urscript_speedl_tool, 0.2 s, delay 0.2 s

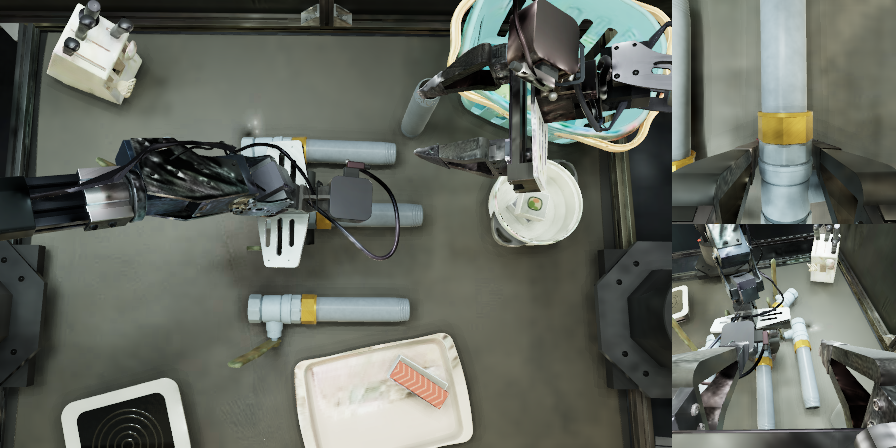R 98 490 176, -87 49 5, 11 10 99, 58. L -26 709 121, 32 95 1, -1 2 -100, 37. Camera 734, 2 99 15, 100 -2 0

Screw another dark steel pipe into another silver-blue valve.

speedl(in_tool([0.001, 0.000, 0.000, 0.00, 0.00, 0.00]), a=5) # right
rq_move(23) # right
speedl(in_tool([-0.004, -0.001, -0.002, 0.03, -0.03, 0.02]), a=5) # left
rq_move(255) # left
